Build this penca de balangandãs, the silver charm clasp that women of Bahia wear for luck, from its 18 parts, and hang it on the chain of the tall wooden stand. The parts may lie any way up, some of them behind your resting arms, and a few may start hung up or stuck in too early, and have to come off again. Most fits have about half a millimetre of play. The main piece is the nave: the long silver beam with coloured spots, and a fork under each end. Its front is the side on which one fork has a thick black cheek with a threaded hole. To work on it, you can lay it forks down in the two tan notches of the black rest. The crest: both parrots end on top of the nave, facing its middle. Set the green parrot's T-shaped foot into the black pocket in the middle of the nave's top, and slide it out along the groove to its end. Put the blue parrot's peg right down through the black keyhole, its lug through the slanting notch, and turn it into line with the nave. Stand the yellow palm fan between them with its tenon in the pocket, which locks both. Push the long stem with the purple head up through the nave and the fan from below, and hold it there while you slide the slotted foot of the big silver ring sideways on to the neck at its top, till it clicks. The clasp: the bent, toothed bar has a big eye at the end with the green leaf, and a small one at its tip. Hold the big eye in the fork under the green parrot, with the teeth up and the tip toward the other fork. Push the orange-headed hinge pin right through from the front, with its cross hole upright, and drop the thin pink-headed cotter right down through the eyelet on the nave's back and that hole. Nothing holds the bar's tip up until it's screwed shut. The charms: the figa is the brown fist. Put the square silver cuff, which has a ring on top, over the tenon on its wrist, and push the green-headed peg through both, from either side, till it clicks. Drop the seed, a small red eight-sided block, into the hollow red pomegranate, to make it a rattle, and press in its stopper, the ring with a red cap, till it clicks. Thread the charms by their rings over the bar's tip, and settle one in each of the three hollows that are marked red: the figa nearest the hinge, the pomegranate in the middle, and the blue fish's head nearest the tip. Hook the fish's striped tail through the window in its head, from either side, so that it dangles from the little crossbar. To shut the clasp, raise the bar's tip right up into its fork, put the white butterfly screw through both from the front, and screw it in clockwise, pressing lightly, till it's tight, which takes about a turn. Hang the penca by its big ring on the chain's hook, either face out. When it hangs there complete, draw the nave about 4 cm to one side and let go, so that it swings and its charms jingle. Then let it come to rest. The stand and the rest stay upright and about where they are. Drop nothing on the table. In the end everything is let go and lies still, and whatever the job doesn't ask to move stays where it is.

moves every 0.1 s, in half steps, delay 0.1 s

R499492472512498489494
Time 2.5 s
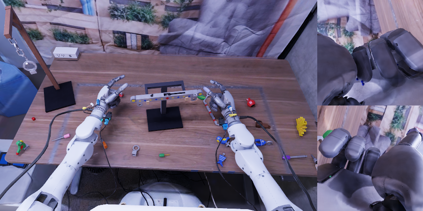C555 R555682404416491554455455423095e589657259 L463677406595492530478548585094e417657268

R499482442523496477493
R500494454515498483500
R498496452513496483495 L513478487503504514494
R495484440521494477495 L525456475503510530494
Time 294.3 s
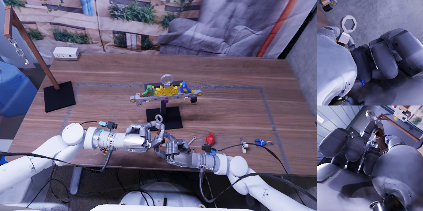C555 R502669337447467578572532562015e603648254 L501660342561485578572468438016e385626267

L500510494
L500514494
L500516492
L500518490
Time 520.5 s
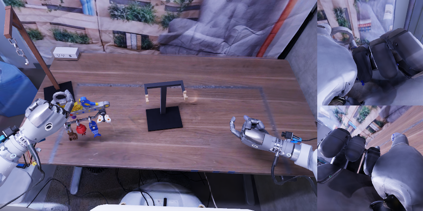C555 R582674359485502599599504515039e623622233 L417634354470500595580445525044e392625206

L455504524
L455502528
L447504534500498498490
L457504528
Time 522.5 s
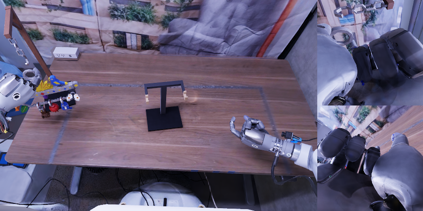C555 R582674359485502599599504515039e623622233 L381636382464500593578445530044e382625236

L489498519
L489502517e493484518
L489502515e493484516
L491502514
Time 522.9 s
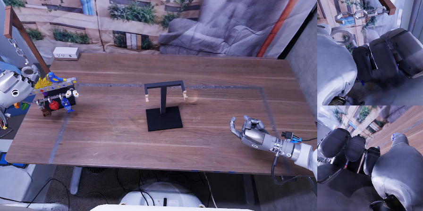C555 R582674359485502599599504515039e623622233 L379636385464500593577444530044e381624240

L489502515
L490500510
L494498506
L498500502
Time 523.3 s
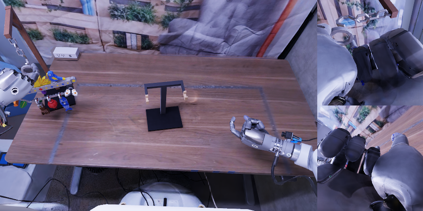C555 R582674359485502599599504515039e623622233 L377636387464500593578445530044e381623243

hold
hold
hold
hold
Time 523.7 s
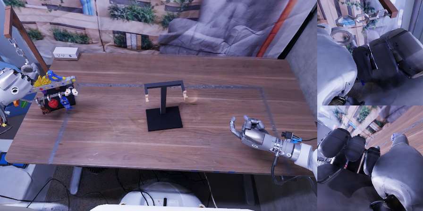C555 R582674359485502599599504515039e623622233 L378636387464500593578444530044e381623243

hold
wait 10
L498498502
L498496506502498500490
L496494510
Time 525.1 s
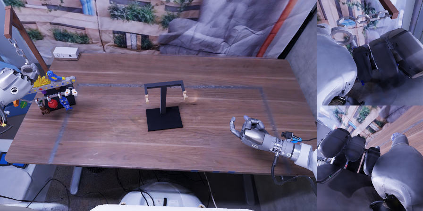C555 R582674359485502599599504515039e623622233 L377636387464501593577445530044e381623243

L497492514
L495494516
L495494518
L495494518
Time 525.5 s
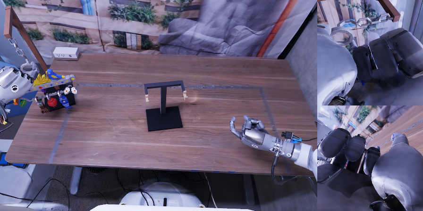C555 R582674359485502599599504515039e623622233 L376636390463500593577444531044e381623245

L495492518e497490522
L497492518e497488522
L497494518
L497494516
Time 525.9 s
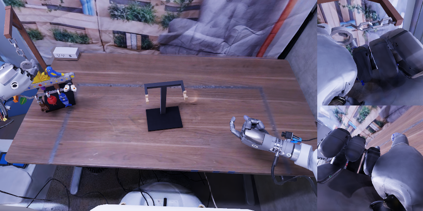C555 R582674359485502599599504515039e623622233 L375636393463500593577444531044e381622249

L495492516
L497492512
L498498508
L500502506
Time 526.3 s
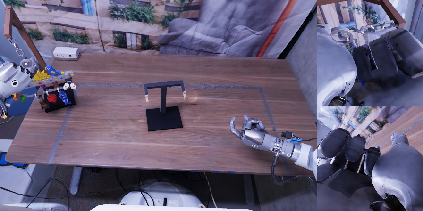C555 R582674359485502599599504515039e623622233 L374636395463500593577444531044e381622252

L500504506
L500504506
L500500506
L500496504
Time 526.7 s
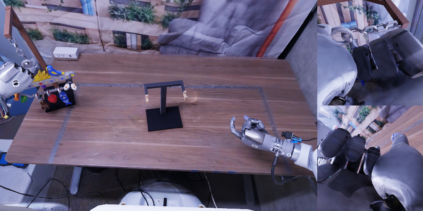C555 R582674359485502599599504515039e623622233 L374638396463500593577444531044e381623253

L500494502
L500494500
L500496500
L502496500
L500496502
L500496502
hold
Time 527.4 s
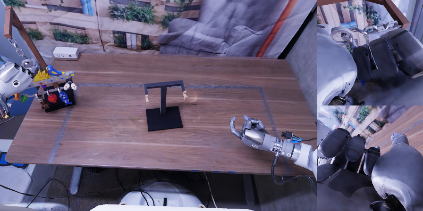C555 R582674359485502599599504515039e623622233 L374637396463500593577444530044e381623253

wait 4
L500506500
L500512500
L500516500
L500516500
